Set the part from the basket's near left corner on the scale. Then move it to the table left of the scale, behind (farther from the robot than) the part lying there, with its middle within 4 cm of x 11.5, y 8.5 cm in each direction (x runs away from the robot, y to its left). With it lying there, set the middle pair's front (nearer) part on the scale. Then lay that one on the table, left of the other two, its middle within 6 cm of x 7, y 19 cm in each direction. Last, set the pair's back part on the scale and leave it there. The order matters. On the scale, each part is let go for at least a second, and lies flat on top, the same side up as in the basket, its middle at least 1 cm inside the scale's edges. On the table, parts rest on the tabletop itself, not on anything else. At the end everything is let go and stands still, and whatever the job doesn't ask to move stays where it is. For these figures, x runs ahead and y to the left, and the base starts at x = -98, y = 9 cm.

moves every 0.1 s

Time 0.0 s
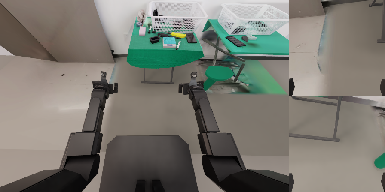C559 R573627355510553584598483499099e577604238 L435627357491554584599517500099e429604239

R498491501497500501500
R493483500493500501500 L502498502
R489460508492500502500 L502498502
R485444513491500503500 L502498502
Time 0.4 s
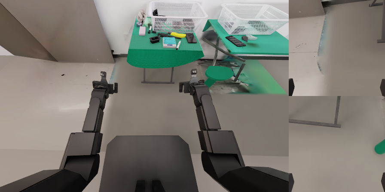C559 R572623353512568573599484499099e577603242 L435627357491554584599517500099e429604239

R484434516492500503500 L502498502
R484436514491500504500 L502498502
R484439513490500504500 L502499501
R482440513489500504500
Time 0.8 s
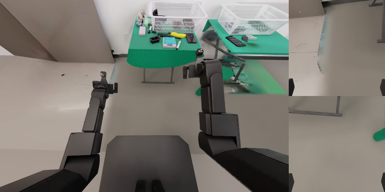C559 R570601357511582556599488499099e581596261 L435627357491554584599517500099e429604239

R480442512489500504500
R479443512489500505500
R505451499479500492500e629311585
R515450495473504492500e581310573
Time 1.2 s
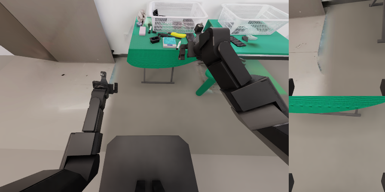C559 R556579363496588548600502505099e604563285 L435627357491554584599517500099e429604239

R514447495472506493500e539325557
R518443499473508493500e512345539
R521442508481508493500e496380521
R514450515491506495500
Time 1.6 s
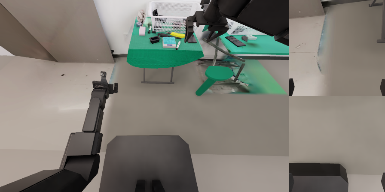C559 R557556363499598518600501500099e610512300 L435627357491554584599517500099e429604239

R502486505494502499500
R501504503498500497500
R494507500
R494505500
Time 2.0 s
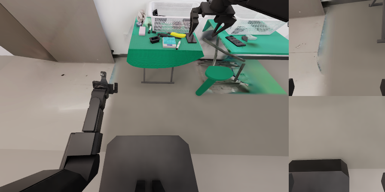C559 R560553364500599516600501497099e610506300 L435627357491554584599517500099e429604239

R493505500
R493505499
R493505499
R493505499
R493505499
R493505499
R495505499
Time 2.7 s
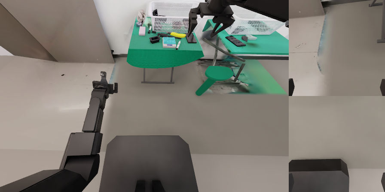C559 R558553364500599515600501498099e609506301 L435627357491554584599517500099e429604239

R497504499
R499504499
R499504499
R499504499
R499504499
R499503499
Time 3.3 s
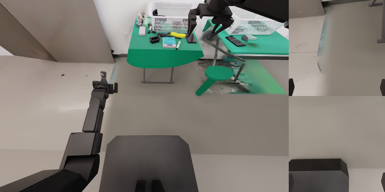C559 R558554363500599515600500498099e609506301 L435627357491554584599517500099e429604239

R499502500
hold
hold
B505500501
B510501501
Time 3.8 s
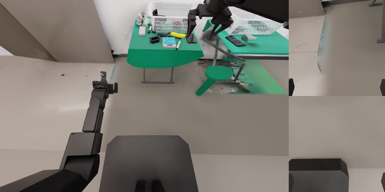C559 R558554364500599515600500498099e609506302 L435627357491554584599517500099e429604239

B514501500
B518502500
B520502500
B520503500
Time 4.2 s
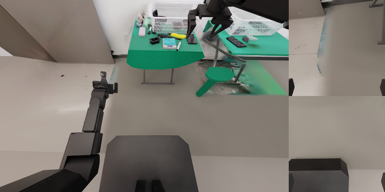C560 R561557359500599514600500499099e612509297 L437630350490554584599517501099e433607233

B520503500
B520503500
B520503500
B520503500
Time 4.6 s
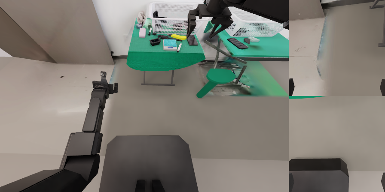C561 R560558358500599514600500500099e611510297 L436630348489554584599517502099e433608231

B520503500
B520503500
B520503500
B520503500
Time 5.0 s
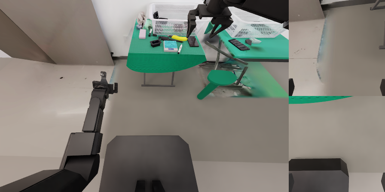C560 R561559357500599514600500499099e612511296 L437631349490554584599517501099e433609232

B520503500
B520504500
B520504500
B520504500
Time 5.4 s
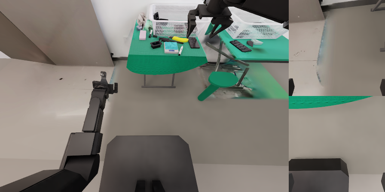C560 R563558357500599514600500500099e614509296 L440630348490554584599517502099e436607231

B520503500
B520503500
B520503500
B520503500
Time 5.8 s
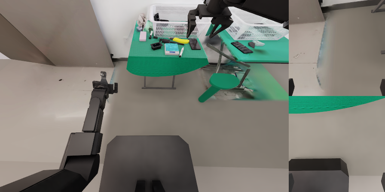C561 R560559359500599514600500499099e611511297 L437631351490554584599517501099e433608233

B520503500
B520503500
B520503500
B520503500
